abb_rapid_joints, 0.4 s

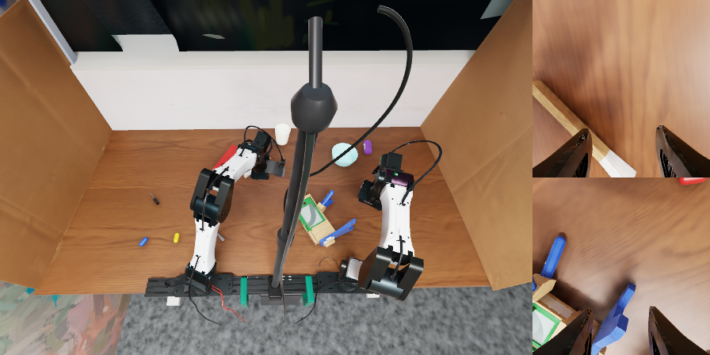R joints -17 70 66 -69 -1 12, 237 -330 191, 28 -7 -96, -49 -87 -8, 32. L joints -26 120 95 -44 6 73, 433 27 83, 28 -23 -93, -94 14 -32, 37. Camera -184 42 995, 55 -2 -84, -2 -100 1
T_ROB_R: MoveAbsJ [-17.4,70.2,66.2,-69.2,-1.0,11.6], vmax, fine, tool0;
T_ROB_R: g_MoveTo 31.7;
T_ROB_L: MoveAbsJ [-26.2,120.5,94.8,-43.9,6.0,73.4], vmax, fine, tool0;
T_ROB_L: g_MoveTo 36.5;

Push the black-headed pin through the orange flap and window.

T_ROB_R: MoveAbsJ [-22.6,68.6,69.3,-66.4,0.7,0.9], vmax, fine, tool0;
T_ROB_R: g_MoveTo 32.2;
T_ROB_L: MoveAbsJ [-13.3,112.6,79.7,-30.1,1.6,53.5], vmax, fine, tool0;
T_ROB_L: g_MoveTo 37.6;
